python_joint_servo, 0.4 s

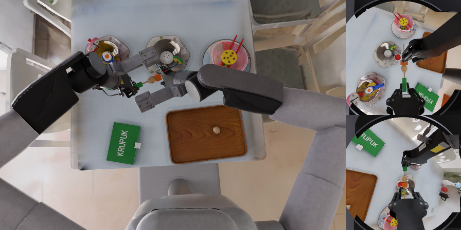R joints 87 31 -89 -104 14 43 48, 450 48 227, 36 40 -84, 81 32 50, 32. L joints -107 50 116 -102 -64 51 -36, 436 143 191, 11 -29 -95, -94 -34 0, 15. Camera 201 25 1012, 15 -1 -99, -6 -100 0
right.servo_j([1.512, 0.545, -1.553, -1.823, 0.240, 0.749, 0.838])
right.gripper.move(0.032)
left.servo_j([-1.873, 0.880, 2.020, -1.778, -1.121, 0.886, -0.627])
left.gripper.move(0.015)

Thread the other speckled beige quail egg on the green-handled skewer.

right.servo_j([1.622, 0.681, -1.567, -1.881, 0.237, 0.486, 1.041])
right.gripper.move(0.041)
left.gripper.move(0.000)
